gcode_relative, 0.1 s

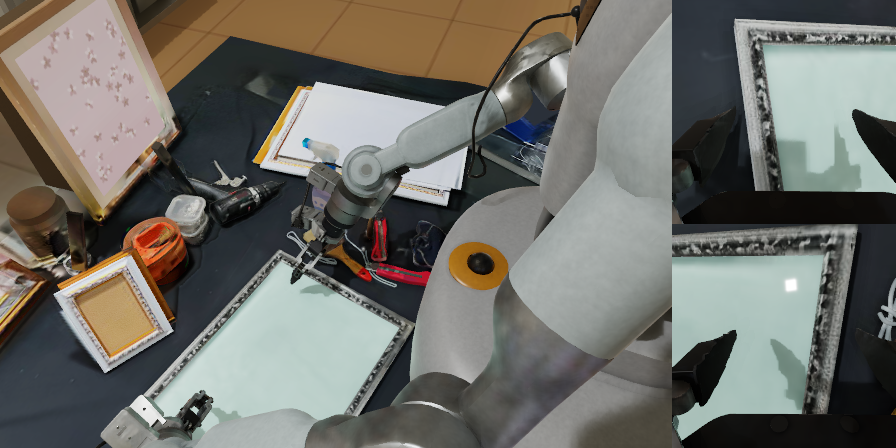R 443 -24 37, 37 27 -89, -8 -94 -32, 92. L 516 346 35, 42 -40 -81, -35 -90 26, 92. Camera 139 528 924, 25 -60 -76, -93 -38 0

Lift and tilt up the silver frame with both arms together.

T1 G91 G1 X1.3 Y-0.2 Z-4.1 A-0.2 B-0.2 C0.2 S92.2
T2 G91 G1 X-0.4 Y-0.3 Z-5.2
